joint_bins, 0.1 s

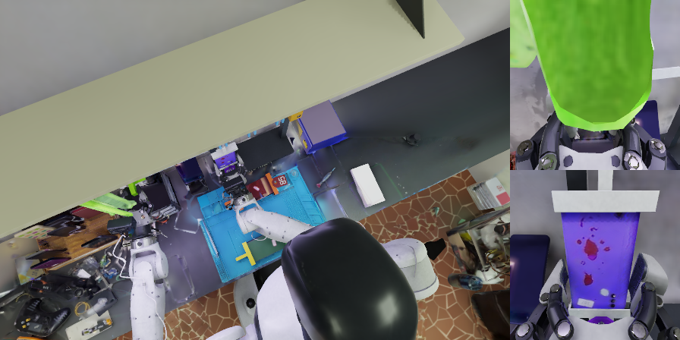R joints -64 -99 42 -62 -74 46 -30, 539 49 181, 95 0 31, 0 -100 0, 82. L joints -87 34 94 -109 36 6 19, 517 351 325, 94 -21 26, -21 -98 0, 22. Camera 190 89 1228, 24 -11 -96, -41 -91 0

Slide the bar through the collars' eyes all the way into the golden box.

128 128 128 128 128 128 128 131 132 125 122 135 125 120 131 44
